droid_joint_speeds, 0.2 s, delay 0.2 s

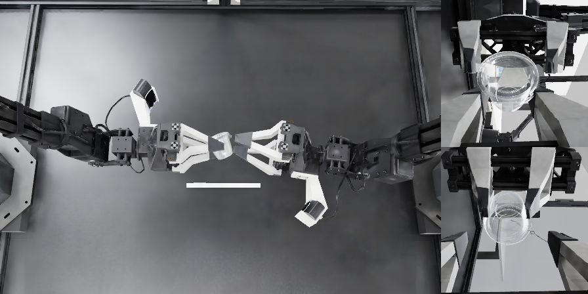R joints -4 16 56 5 -71 -92, 51 -30 145, 15 99 -1, -1 2 100, 65. L joints 8 18 52 9 -70 -93, 33 12 144, 0 -100 -3, 0 -3 100, 31. Camera -151 7 812, 28 0 -96, 0 -100 0

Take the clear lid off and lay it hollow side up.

[-0.05, 0.08, -0.18, -0.05, 0.10, 0.01, 0.01, 0.00, 0.00, 0.00, 0.00, 0.00, 0.00, 0.57]
